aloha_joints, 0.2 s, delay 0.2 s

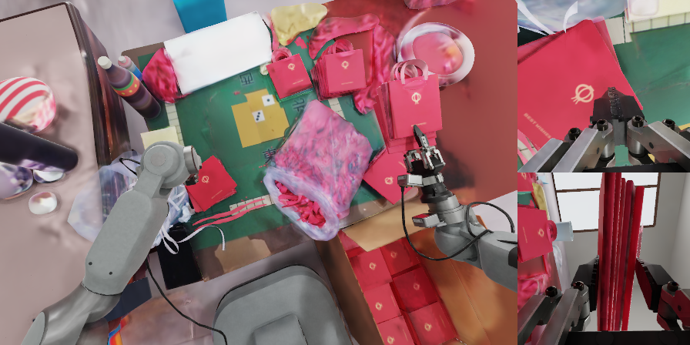R joints 19 3 -119 91 5 -1 74, 446 -543 281, 99 -5 10, -10 -4 99, 36. L joints 7 -75 32 -69 -138 -37 -82, 586 54 117, 18 -2 -98, 97 -13 18, 0. Camera 365 -84 859, 19 -7 -98, -34 -94 0
[0.124, -1.316, 0.557, -1.199, -2.404, -0.638, -1.436, 0.00, 0.339, 0.058, -2.081, 1.583, 0.083, -0.015, 1.289, 0.36]

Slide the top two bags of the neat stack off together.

[0.124, -1.316, 0.557, -1.199, -2.404, -0.638, -1.436, 0.00, 0.329, -0.302, -2.144, 1.528, -0.316, 0.143, 1.303, 0.00]
